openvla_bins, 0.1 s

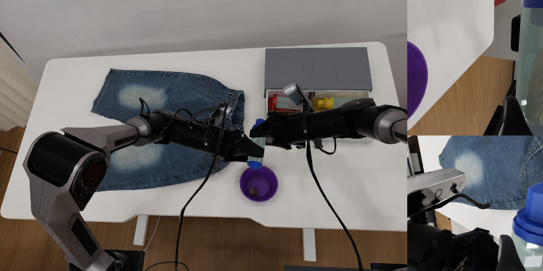R 135 2 725, -74 17 65, 65 44 62, 35. L 118 43 707, 93 30 21, 31 -36 -88, 35. Camera 856, -14 -41 -90

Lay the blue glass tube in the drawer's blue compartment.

129 128 128 126 128 128 0 128 128 128 128 127 128 139
